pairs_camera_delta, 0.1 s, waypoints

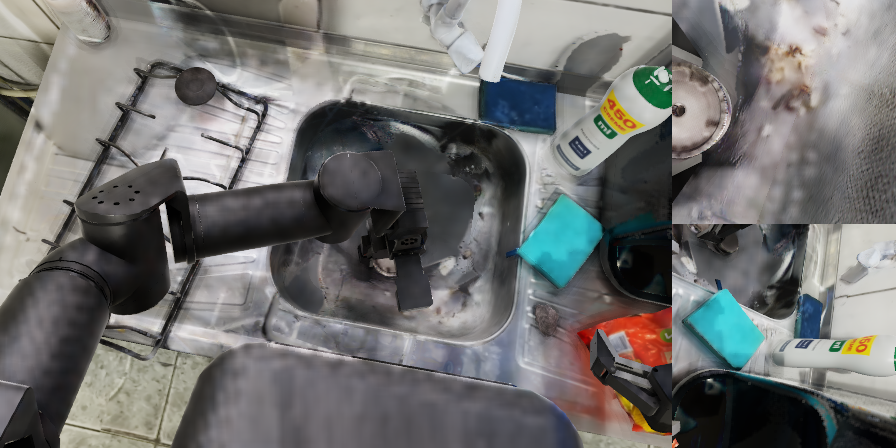R 357 117 614, -9 -64 76, 100 -8 5, 107. L 93 53 882, 3 36 93, -99 16 -3, 65. Camera 881, 0 -24 -97

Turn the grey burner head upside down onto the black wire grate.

R: position x=-33 y=-6 z=-6 rotation rx=+0.8 ry=-15.7 rz=-0.6 | L: position x=+0 y=-13 z=-56 rotation rx=-0.3 ry=-0.2 rz=-0.1 grip=-11
